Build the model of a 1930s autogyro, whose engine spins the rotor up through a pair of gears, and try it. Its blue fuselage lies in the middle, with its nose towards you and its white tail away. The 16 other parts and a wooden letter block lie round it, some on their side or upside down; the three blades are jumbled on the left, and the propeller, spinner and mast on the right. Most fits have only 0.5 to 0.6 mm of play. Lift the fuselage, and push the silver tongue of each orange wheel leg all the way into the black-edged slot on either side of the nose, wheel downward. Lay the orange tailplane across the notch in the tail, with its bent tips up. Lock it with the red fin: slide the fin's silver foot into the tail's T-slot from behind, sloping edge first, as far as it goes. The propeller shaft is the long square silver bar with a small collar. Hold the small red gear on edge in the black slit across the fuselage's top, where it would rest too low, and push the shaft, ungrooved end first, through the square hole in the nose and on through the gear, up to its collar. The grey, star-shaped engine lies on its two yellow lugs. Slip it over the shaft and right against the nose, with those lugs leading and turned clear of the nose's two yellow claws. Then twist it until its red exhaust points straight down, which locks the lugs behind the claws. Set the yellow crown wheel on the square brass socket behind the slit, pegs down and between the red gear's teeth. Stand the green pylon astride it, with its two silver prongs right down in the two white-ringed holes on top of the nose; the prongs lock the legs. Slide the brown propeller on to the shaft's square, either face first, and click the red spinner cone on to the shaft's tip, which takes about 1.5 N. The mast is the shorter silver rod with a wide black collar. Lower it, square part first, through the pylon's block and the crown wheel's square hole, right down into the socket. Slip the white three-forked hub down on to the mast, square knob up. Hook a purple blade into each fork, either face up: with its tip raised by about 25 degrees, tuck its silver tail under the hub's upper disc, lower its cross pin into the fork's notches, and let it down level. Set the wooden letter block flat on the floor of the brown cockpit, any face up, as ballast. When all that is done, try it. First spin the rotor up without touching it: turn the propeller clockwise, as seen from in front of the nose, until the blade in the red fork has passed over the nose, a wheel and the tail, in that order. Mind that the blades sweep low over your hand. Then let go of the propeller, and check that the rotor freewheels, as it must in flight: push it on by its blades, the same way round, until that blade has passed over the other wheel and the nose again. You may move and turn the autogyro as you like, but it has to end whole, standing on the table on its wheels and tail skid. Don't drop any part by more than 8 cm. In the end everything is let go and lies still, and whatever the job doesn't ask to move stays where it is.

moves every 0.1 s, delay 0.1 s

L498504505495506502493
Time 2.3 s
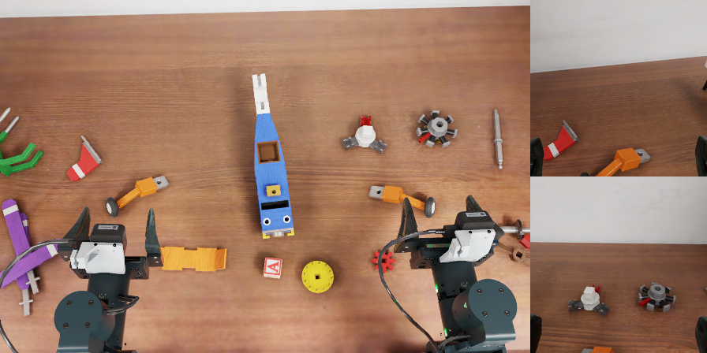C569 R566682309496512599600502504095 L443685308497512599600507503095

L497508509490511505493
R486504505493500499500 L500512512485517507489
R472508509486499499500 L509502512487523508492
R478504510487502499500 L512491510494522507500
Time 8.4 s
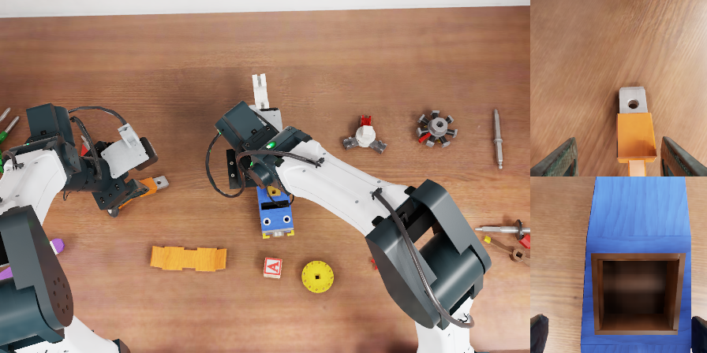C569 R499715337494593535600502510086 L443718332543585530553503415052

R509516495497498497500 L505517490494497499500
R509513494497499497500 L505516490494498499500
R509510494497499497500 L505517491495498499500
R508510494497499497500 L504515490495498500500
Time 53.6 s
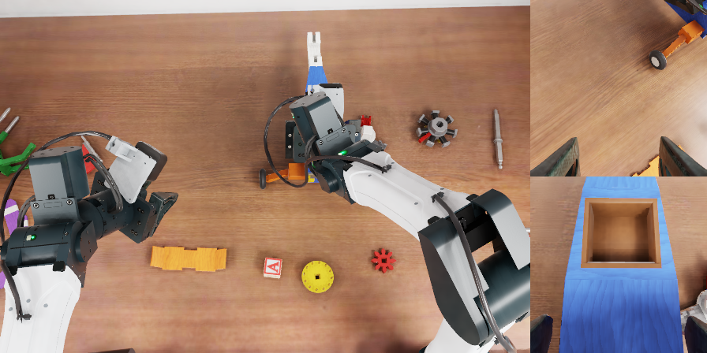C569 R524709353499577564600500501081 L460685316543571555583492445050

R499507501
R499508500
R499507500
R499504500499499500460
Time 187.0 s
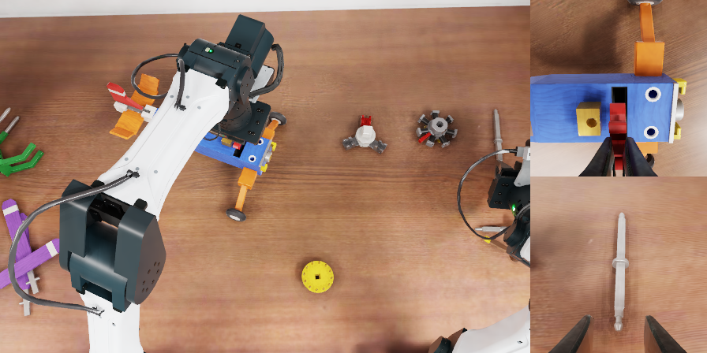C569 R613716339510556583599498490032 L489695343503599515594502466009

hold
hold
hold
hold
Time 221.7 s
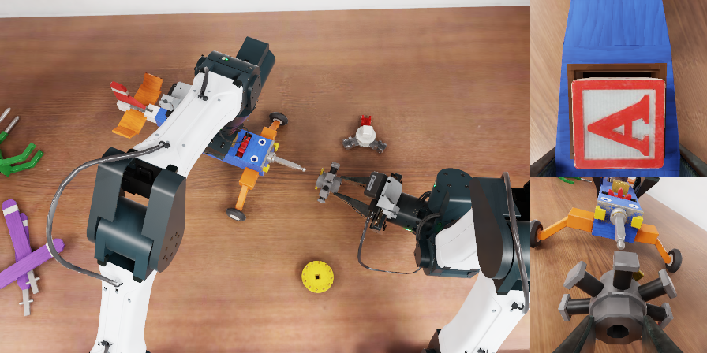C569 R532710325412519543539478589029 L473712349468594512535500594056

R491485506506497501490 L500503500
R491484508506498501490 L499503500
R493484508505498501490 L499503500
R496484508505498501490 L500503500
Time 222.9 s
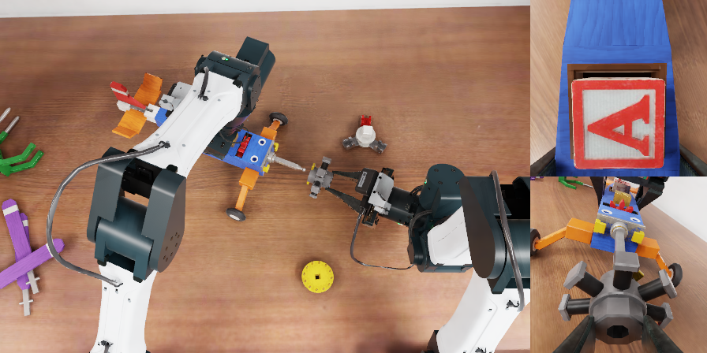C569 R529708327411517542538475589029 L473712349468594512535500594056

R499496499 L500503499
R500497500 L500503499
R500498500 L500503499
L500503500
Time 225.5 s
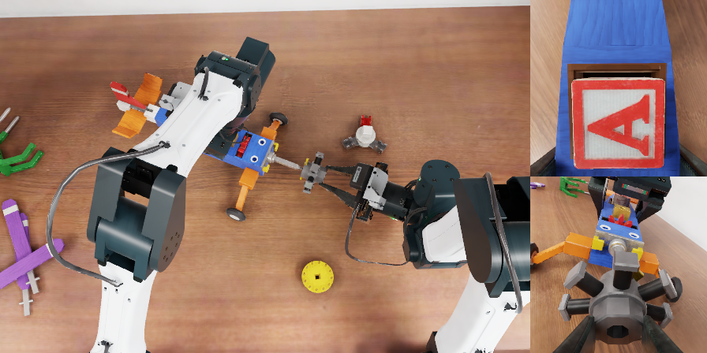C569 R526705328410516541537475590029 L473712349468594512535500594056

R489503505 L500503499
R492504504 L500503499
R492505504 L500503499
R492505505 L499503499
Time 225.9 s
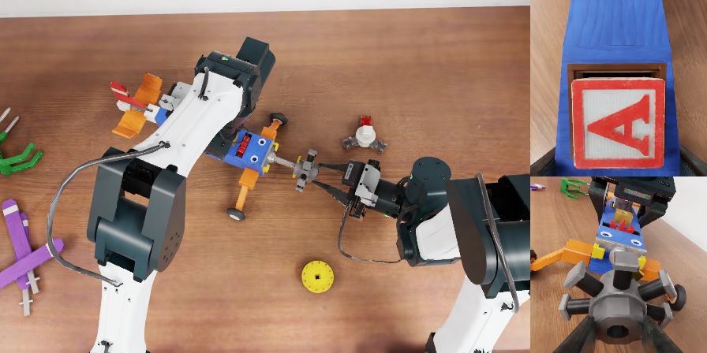C569 R523705329410516541536475590029 L473712349468594512535500594056

R491504505 L499503500
R492504505 L500503500
R493504504 L500503499
R492504504 L500503499
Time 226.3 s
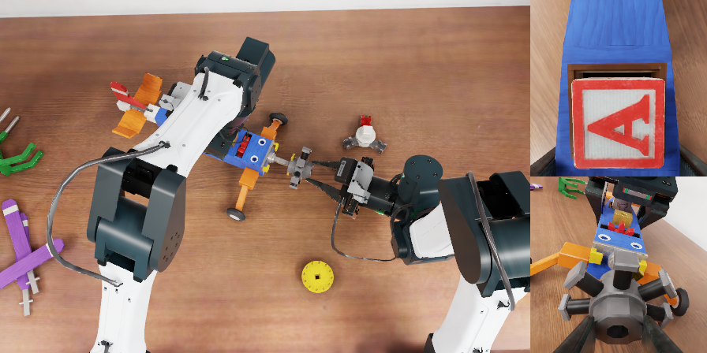C569 R520705330410516541537475590029 L473712349467594512535500594056

R493504504 L500503499
R495503503 L500503499
R498503502 L500503499
R499503501 L500503499
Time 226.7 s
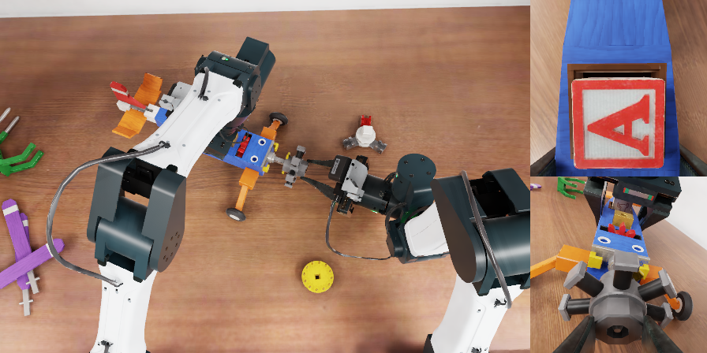C569 R518705331410517541537476590029 L473712349467594512535500594056

R499503501 L499503499
R499503501 L499503500
R500502501 L500503499
R500502500 L500503499
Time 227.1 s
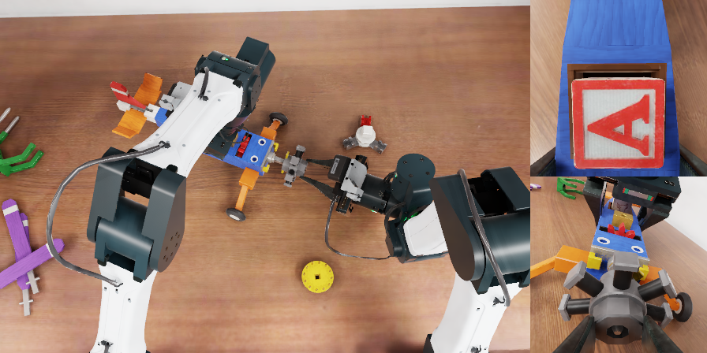C569 R518705331410516541537476590030 L473712349467594512535500594056

L500503499
L500503499
L500503499
L500503499
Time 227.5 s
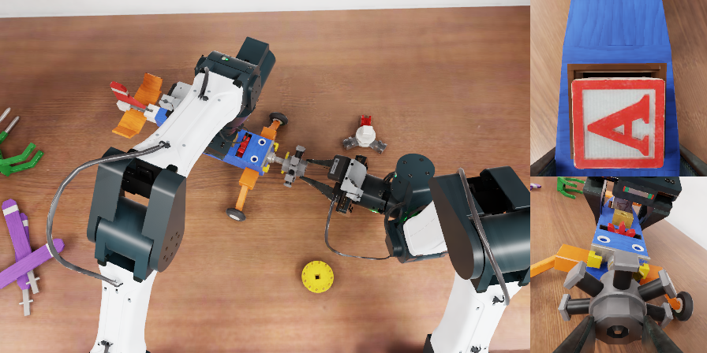C569 R518706331410517541537476590030 L473712349467594512535500594056

L500503499
L500503499
L500503499
L500503499
R496500502 L500503499
R492500503 L500503499
R489500505 L500503499
R489500506 L499503499
R489500506500502501490 L499503499
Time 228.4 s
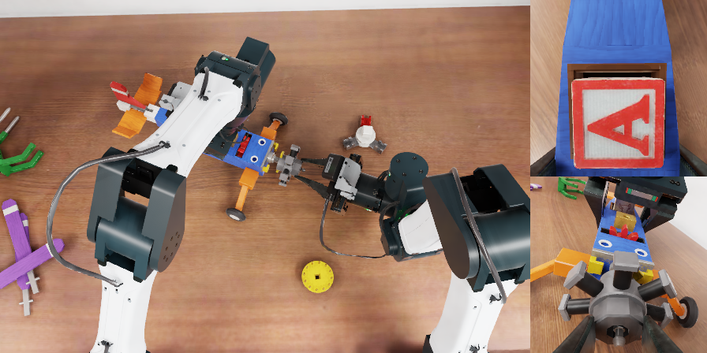C569 R515706332410517540536476590030 L473712349467594512535500594056

R490500506 L500503499
R493501505 L500503499
R494500505 L500503499
R492499504 L500503499
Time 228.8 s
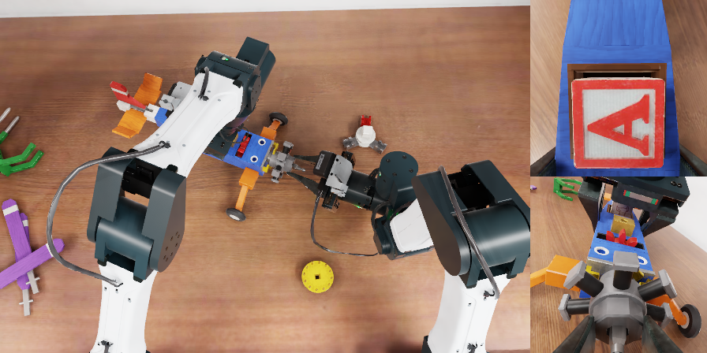C569 R512706333410516542537476589030 L473712350467594512535500594056

R491500504 L500503499
R495500503 L500503499
R496500502 L500503499
R496500502 L501503499
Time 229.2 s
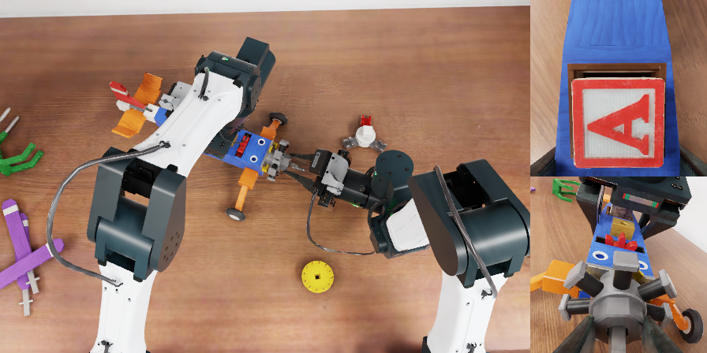C569 R511706334411516542538476589030 L473712350467594512535500594056

R496500502 L501503499
R496500502 L501503499
R498500501 L501503499
L502503498
L502503498
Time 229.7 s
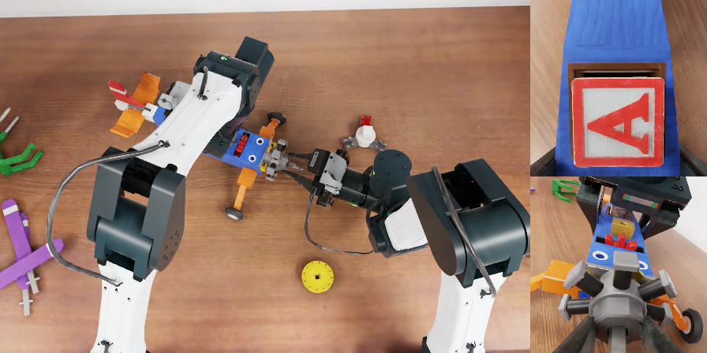C569 R510706334411516542538476589030 L472712350466593512535500594056

L502503498
L502503498
L502503498
L502503498
L502503498
L502503498
L502503498
L502503498
L502503498
L502503498
L502503498
L502503498
R499500500494500502490 L502503498
R498500501488500505490 L502503498
R499500501483500507490 L502503498
R500500501480500508490 L504503498
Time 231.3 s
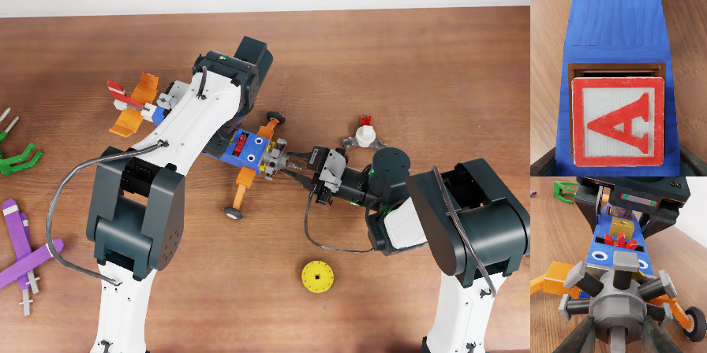C569 R509706335410516541538481591030 L472712350466593512535500594056

R501500500478500509490 L504503497
R502500500477500509490 L506503497
R503500499477500509490 L507503497
R503500499477500509490 L506503497
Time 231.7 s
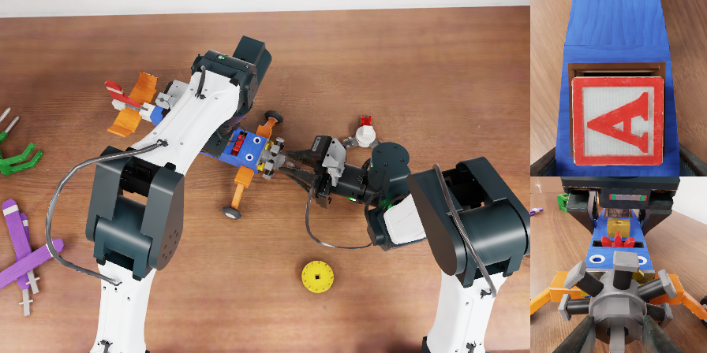C569 R509706335409517537538505592030 L471712350465593512535501594056

R503500499477500510490 L507503497499501497490
R503500499477500510490 L507503497499501497490
R503500500477499510490 L507503497499500497490
R503500500477499510490 L507503496499500497490
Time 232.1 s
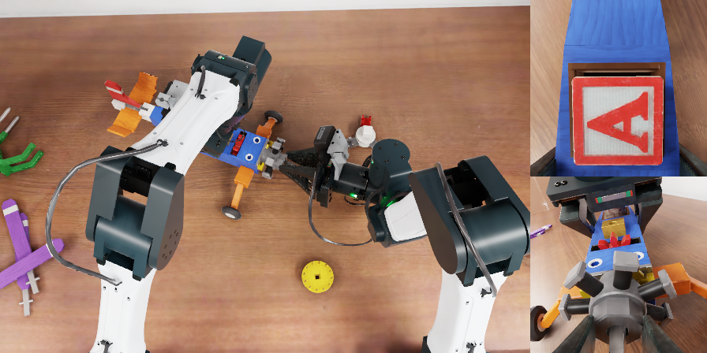C569 R509706335407516534538527589030 L471712350465593512535501594056

R503500500477499509490 L507503497499500497490
R503500500477499509490 L507503497499500497490
R504500500477499509490 L507503497499500497490
R504501500478499510490 L507503496499500497490
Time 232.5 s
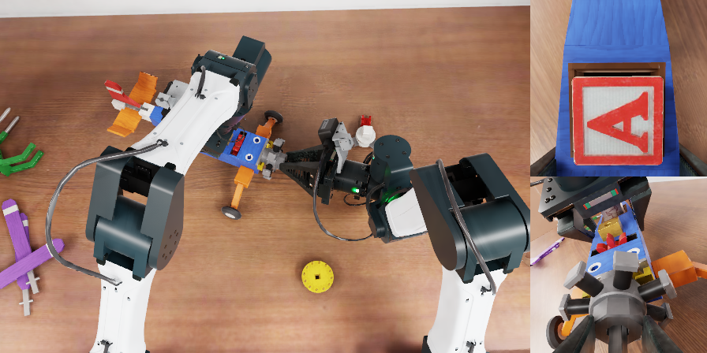C569 R509706336406515531534548581030 L471712350465593512535501594056

R504500500478499510490 L507503497499500497490
R505501499477499510490 L507503497499500497490
R505500499483499507490 L507503497499500497490
R504500499489499504490 L507503497499501497490
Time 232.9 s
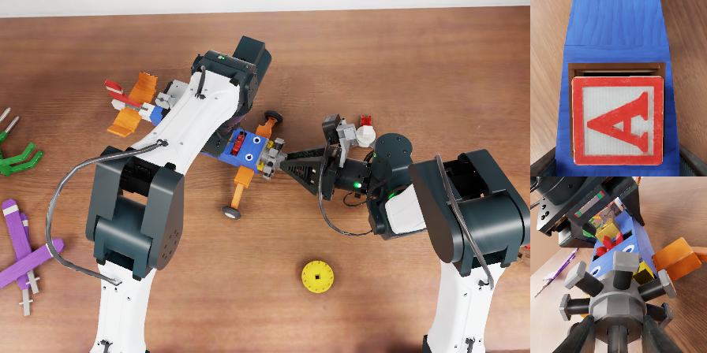C569 R509706336405513527529567569030 L471712350465593512535501594056

R504500499495499502490 L507503496499501497490
R504500499498499502490 L507503496499500497490
R504500499 L507503496499500497490
R504500499 L507503496499500497490
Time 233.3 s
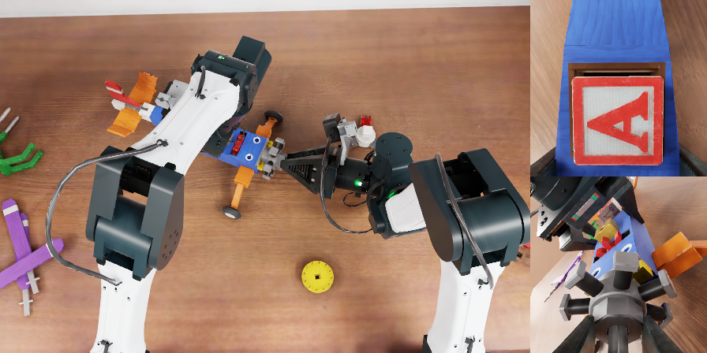C569 R509706336405513527528569566030 L471712350465593512535501594056

R504500499 L507503497499500497490
R502500498 L507503497499500497490
R502500498 L507503497499500497490
R502500498 L507503497499501497490
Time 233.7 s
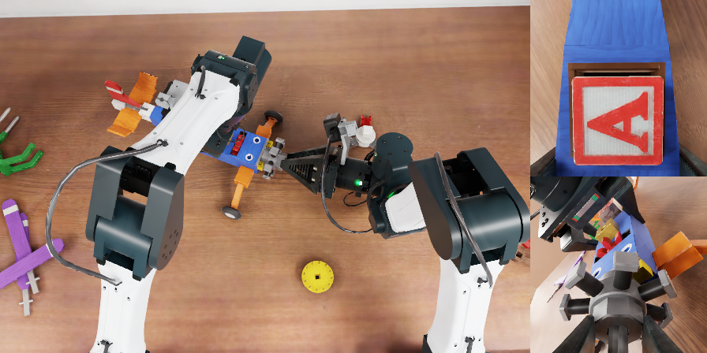C569 R509706336404512526527570566030 L471712350465593512535501594056

R502500498 L507503497499500497490
R502500498 L507503496499500497490
R501500498 L507503496499500497490
R501500498 L507503497499500497490
L506503497499500497490
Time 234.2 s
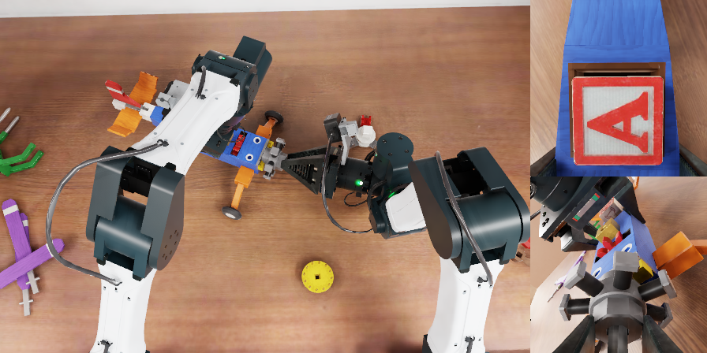C569 R509706336404512526527570566030 L471712350465593512535501594056

L506503497499500497490
L506503497499500497490
L506503497499500497490
L506503497499500497490
L506503497499500497490
L506503497499500497490
L506503497499500497490
R499500500504500498490 L506503497499500497490
R499499501508499496490 L506503497499500497490
R499499501507499496490 L506503497499500497490
R499498501505499497490 L506503497499500497490
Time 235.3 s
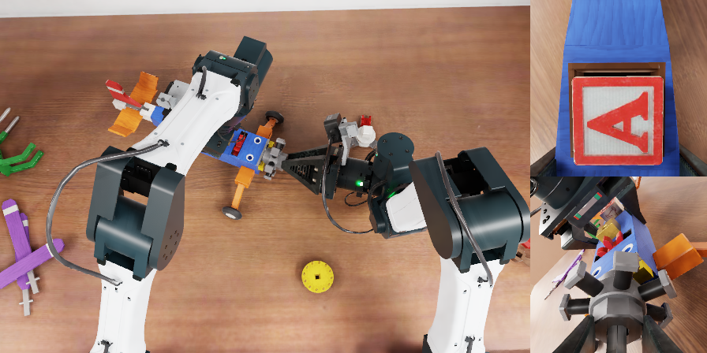C569 R510706336404512526527567569030 L471712350465593513535501594056

R499498501503500498490 L505503497499500497490
R499499501 L506503497499500497490
R499499501 L505503497499500497490
R499499501 L506503497499500497490
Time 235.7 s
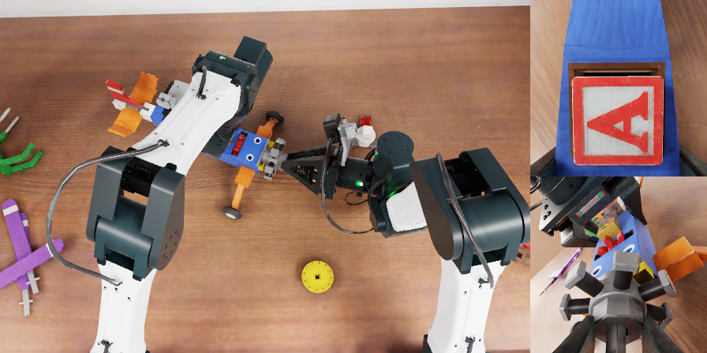C569 R510706336404513526528564572030 L471712350465593513535501594056

R499499501 L505503497499500497490
L506503497499500497490
L505503497499500497490
L505503497499500497490
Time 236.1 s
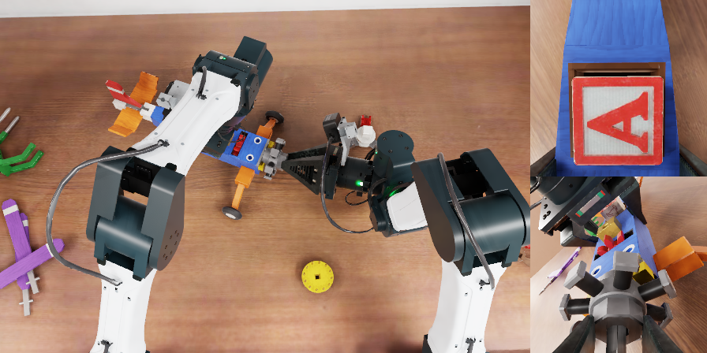C569 R510706336404513526528564572030 L471712350465593513535501594056

L505503497499500497490
L505503497499500497490
L505503497499500497490
L505503497499500497490
L505503497499500497490
R500499501500501500523 L505503497499500497527
R500499501500501500523 L505503497499500497527
R500499502500501500520 L505503497499500497522
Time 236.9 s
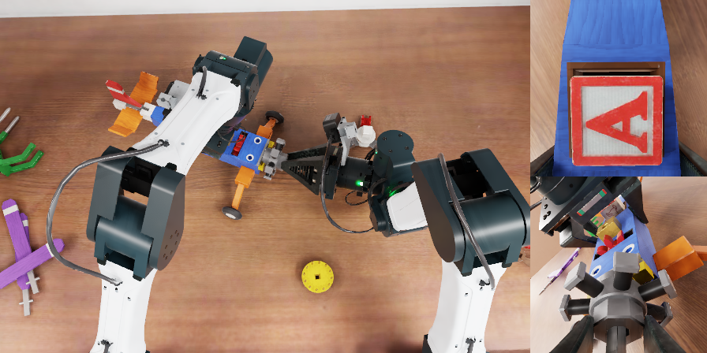C569 R510706336404514525528564571050 L472715350466593511535502594081

R500499502 L503494498
R500499502 L502488501503500499500
R500499502 L501488502503500499500
R501499502 L501488502503500500500
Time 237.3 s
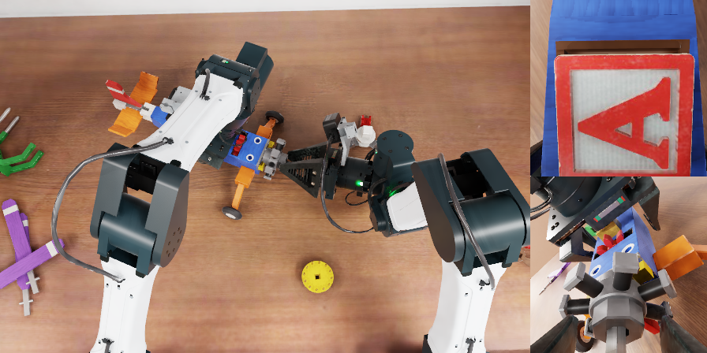C569 R510706336404514525528564571051 L473716349467594509535503594081

R507498500 L500483502503500500500
R513498497 L500478502504500501500
R522497493 L502473504504500502500
R530498490 L502469504504499502500
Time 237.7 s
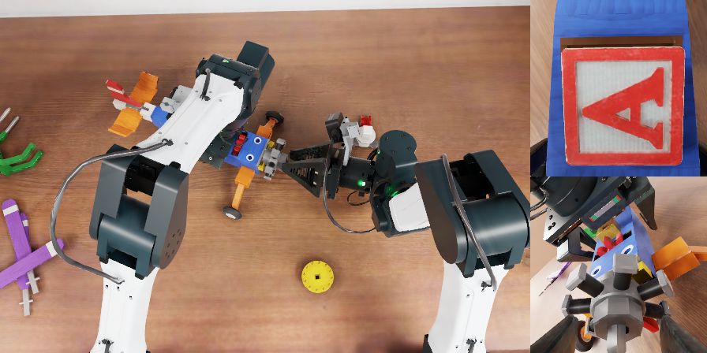C569 R512706336405514527529565571051 L473715348467594509536503593081

R534498482499498495500 L506465506506499501500
R535498475499497491500 L507463505506499501500
R525491478506496492500 L506466505505499501500
R520489479512495488508 L504473507506499500500
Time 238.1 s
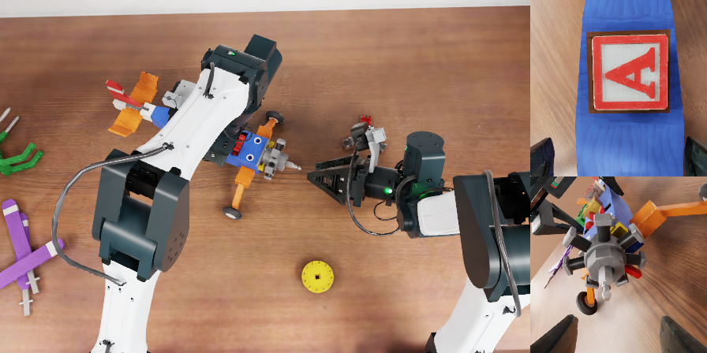C569 R523707331407523527536572560051 L475708347466593509536505593081

R518496474507494483508 L500482508506498500500
R518495476510493479508 L498487506504498501500
R517492486516492476500 L498487506504499501500
R514494492518490475505 L498488506504499501500
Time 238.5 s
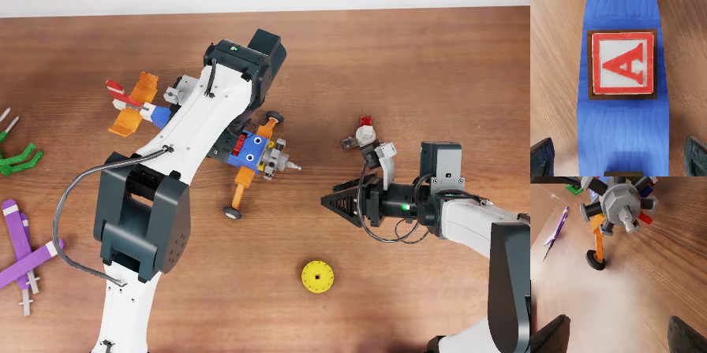C569 R529705318412543519545569556062 L476705347466593510536503593081

R513498492515490474500 L498489506504499501500
R510500492513488475505 L498490505503499500500
R508500492511488475500 L499493503
R504500491510486476505 L499495502
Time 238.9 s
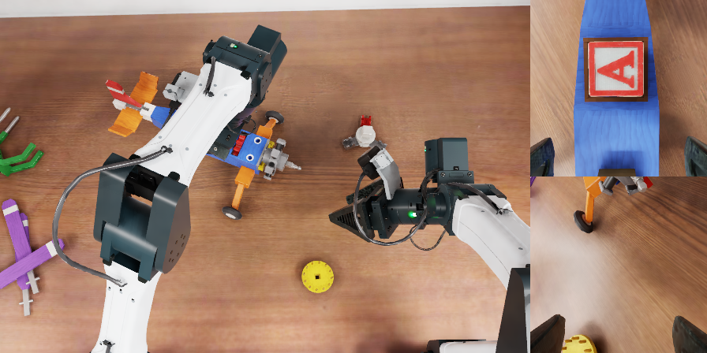C569 R533705313422560514554555564067 L476703349465593512535501594081

R503501491509486476500 L499497501
R502501491508486476500 L499498501
R501501491507486477500
R500500491506486477505
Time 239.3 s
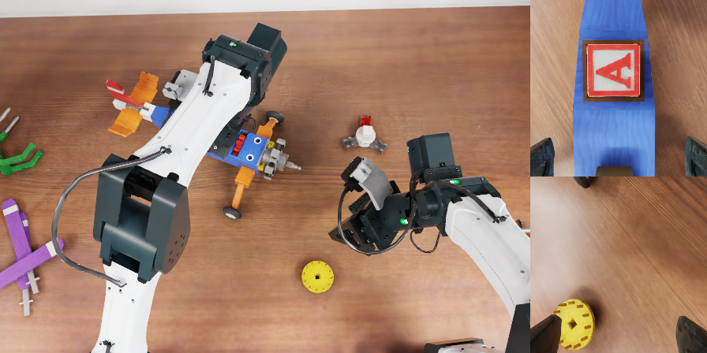C569 R532705306439579505555537575071 L476702349465593513535500594081

R499500492506485478505
R498500493506485479505
R497500493506485479500
R496499493505484479500
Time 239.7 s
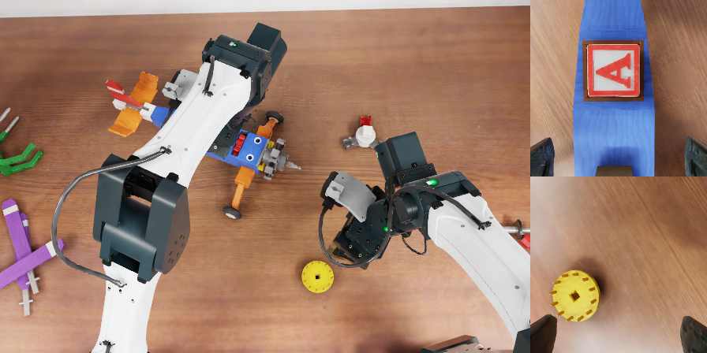C569 R531705300458591499548523585077 L476702349465593513535500594081

R495498493505484480500
R494499494505484480500
R493502493504484480500
R493504493503484480500
